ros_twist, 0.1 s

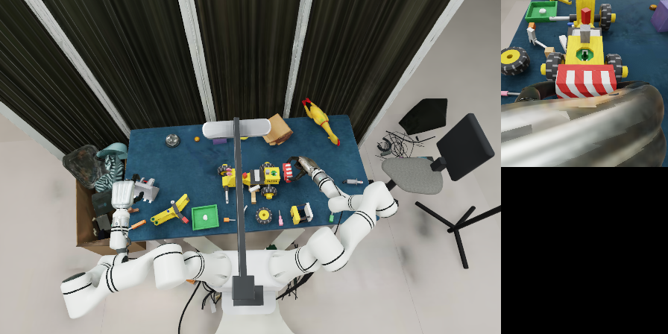R 438 -210 122, 0 85 -53, 100 0 0, 67, tips -8 78 136, -18 136 151, -18 82 83, -33 77 73, -53 77 67. L 354 432 240, 58 -34 -74, 81 12 58, 49, tips -3 85 144, 13 129 162, 19 77 104, 39 77 99, 54 76 80. Camera -154 7 1356, 45 -3 -89, -6 -100 0

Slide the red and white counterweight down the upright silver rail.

right_twist: {linear: {x: -0.008, y: 0.024, z: -0.020}, angular: {x: 0.06, y: -0.03, z: -0.04}}
right_gripper: {position: 0.021}
right_thumb: {thumb_x: 0.000, thumb_y: 0.000, thumb_z: 0.000}
right_index: {index_x: 0.000, index_y: 0.000, index_z: 0.000}
right_middle: {middle_x: 0.000, middle_y: 0.000, middle_z: 0.000}
right_ring: {ring_x: 0.000, ring_y: 0.000, ring_z: 0.000}
right_little: {little_x: 0.000, little_y: 0.000, little_z: 0.000}
left_twist: {linear: {x: 0.000, y: 0.000, z: 0.000}, angular: {x: 0.00, y: 0.00, z: 0.00}}
left_gripper: {position: 0.049}
left_thumb: {thumb_x: 0.000, thumb_y: 0.000, thumb_z: 0.000}
left_index: {index_x: 0.000, index_y: 0.000, index_z: 0.000}
left_middle: {middle_x: 0.000, middle_y: 0.000, middle_z: 0.000}
left_ring: {ring_x: 0.000, ring_y: 0.000, ring_z: 0.000}
left_little: {little_x: 0.000, little_y: 0.000, little_z: 0.000}
